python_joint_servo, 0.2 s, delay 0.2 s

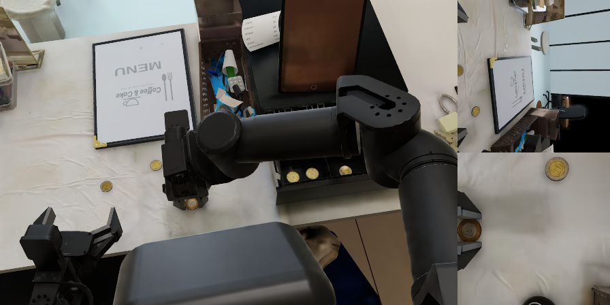R joints -78 -15 103 -87 -159 13 -72, 386 39 13, 1 0 -100, 1 -100 0, 28. L joints 43 13 6 -147 12 25 -1, 354 224 136, 95 -15 -27, -15 -99 0, 107. Camera 7 -9 891, 48 -5 -88, -14 -99 -2
right.servo_j([-1.355, -0.264, 1.799, -1.517, -2.779, 0.227, -1.248])
right.gripper.move(0.028)
left.servo_j([0.749, 0.226, 0.099, -2.564, 0.208, 0.431, -0.015])
left.gripper.move(0.107)

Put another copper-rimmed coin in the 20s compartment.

right.servo_j([-1.354, -0.266, 1.802, -1.518, -2.778, 0.227, -1.245])
right.gripper.move(0.043)
